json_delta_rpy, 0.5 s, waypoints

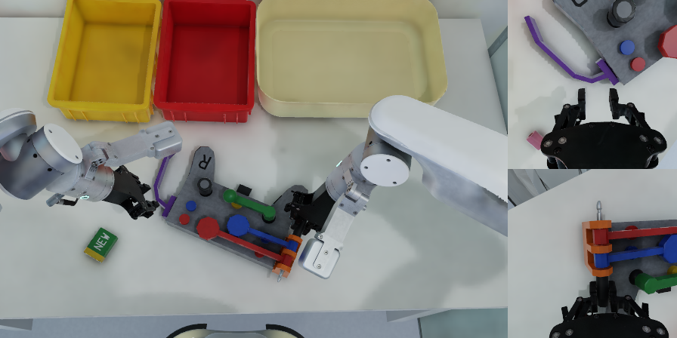R 381 -101 55, -15 32 -93, 37 90 25, 14. L 418 160 67, 15 -34 -93, -84 -53 6, 28. Camera 162 5 857, 37 -3 -93, 2 -100 3

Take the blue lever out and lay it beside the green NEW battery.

{"right": {"grip": 0.00}, "left": {"position": {"x": -27.6, "y": -101.6, "z": 13.3}, "rotation": {"roll": -4.9, "pitch": -3.8, "yaw": -32.3}, "grip": 0.29}}
